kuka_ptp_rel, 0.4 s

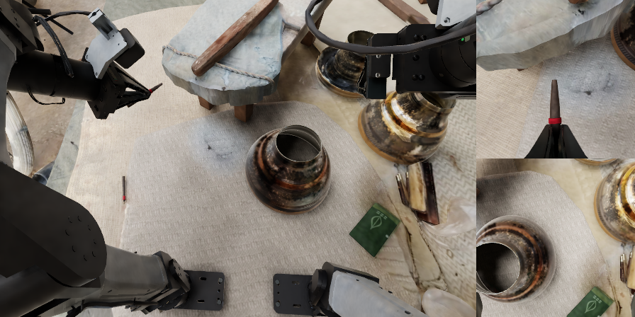R joints -13 77 100 -86 -6 -12, 270 -196 334, 46 -1 -89, 0 -100 1, 98. L joints 30 94 89 -76 42 80, 333 209 242, 44 -52 -73, -80 -60 -5, 7. Camera 36 6 579, 44 4 -90, 4 -100 -3

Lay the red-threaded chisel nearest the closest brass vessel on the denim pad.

L: PTP_REL {A1 -7.17, A2 8.02, A3 15.64, A4 0.01, A5 -0.97, A6 -11.72}
L: GRIP(0.0)
